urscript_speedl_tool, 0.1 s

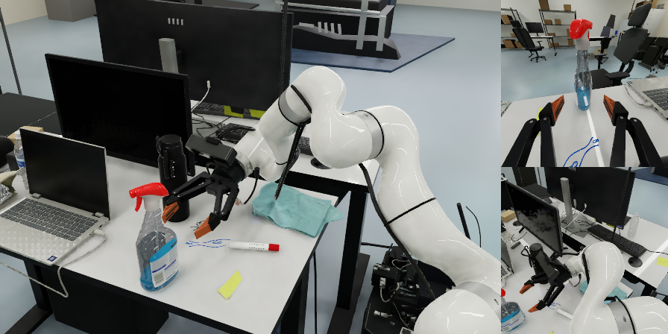R -175 699 937, -55 29 -78, -82 -1 57, 104. Camera 803, 0 49 87, 100 0 0

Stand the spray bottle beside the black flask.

speedl(in_tool([0.002, -0.006, 0.187, -0.05, 0.01, 0.08]), a=5)
rq_move(79)
